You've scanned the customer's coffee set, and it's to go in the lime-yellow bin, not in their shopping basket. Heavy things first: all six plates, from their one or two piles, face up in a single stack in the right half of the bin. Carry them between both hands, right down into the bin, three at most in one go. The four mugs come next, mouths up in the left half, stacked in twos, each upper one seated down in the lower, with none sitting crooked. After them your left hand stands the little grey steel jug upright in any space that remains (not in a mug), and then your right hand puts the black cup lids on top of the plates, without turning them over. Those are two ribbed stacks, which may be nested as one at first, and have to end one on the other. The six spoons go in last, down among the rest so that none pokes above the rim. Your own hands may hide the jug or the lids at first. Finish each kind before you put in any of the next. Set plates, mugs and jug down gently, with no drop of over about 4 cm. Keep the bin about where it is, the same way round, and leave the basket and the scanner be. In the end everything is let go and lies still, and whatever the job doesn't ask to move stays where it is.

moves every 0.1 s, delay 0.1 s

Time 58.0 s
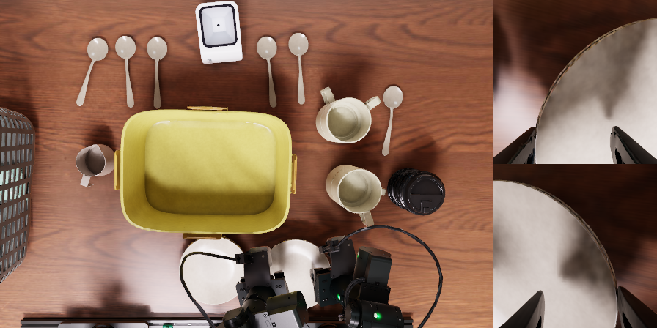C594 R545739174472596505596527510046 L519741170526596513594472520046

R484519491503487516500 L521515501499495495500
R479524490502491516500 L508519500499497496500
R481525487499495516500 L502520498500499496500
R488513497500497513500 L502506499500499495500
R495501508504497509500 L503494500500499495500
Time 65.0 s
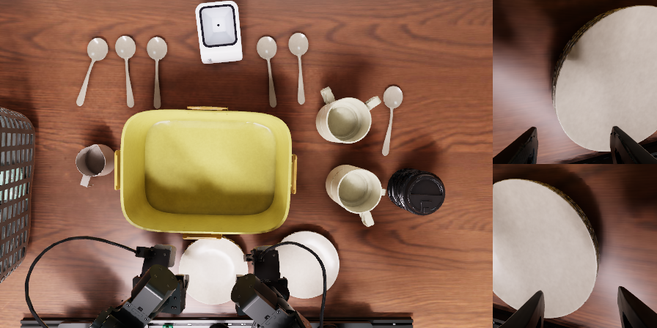C594 R502735171468594512595532499047 L467735171531595505595469499046

R500527498 L501526500
R501529496 L502527498
R496520497 L506518498
R492512496 L509510497
R493505497 L508504498
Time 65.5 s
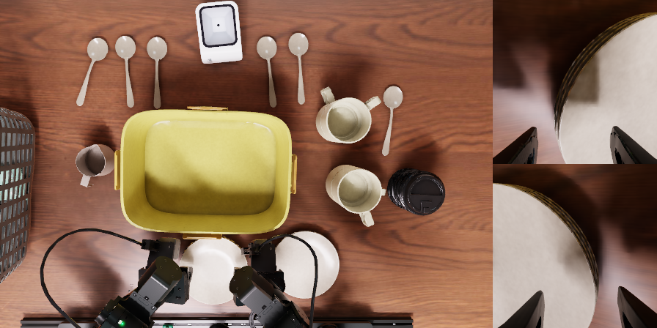C594 R501744172468594512595532500047 L468744172531595505595469499046

R496502498 L505501498
R498500500 L503499498
R498499500 L503499498
L503499499
L503499499
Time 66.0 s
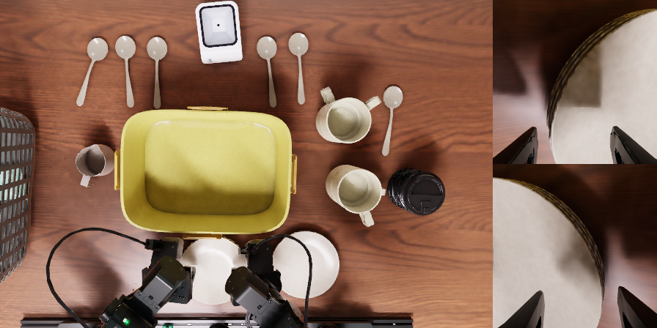C594 R500745172468594512595532499047 L469745172531595504595469499046

hold
hold
hold
L500499502
L500499502
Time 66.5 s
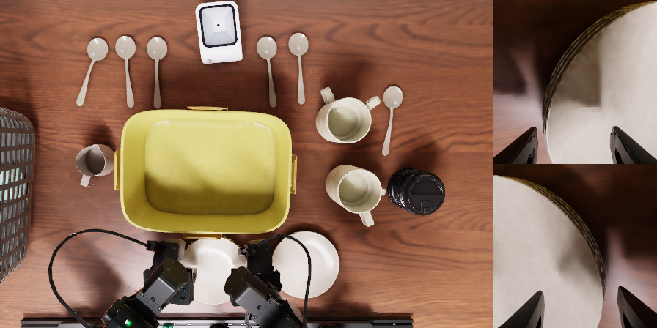C594 R500745171469594511595532499047 L470745171531595504595469500046

L500499502
L501499502
R499499501
R499499501 L501499501
R499499501
R491496501500499504500 L509496501500501496500
R483494500500497507500 L517494501500502492500
R478494499499497508500 L521494500499502492500
R477494497498497508500 L522494497498502493500
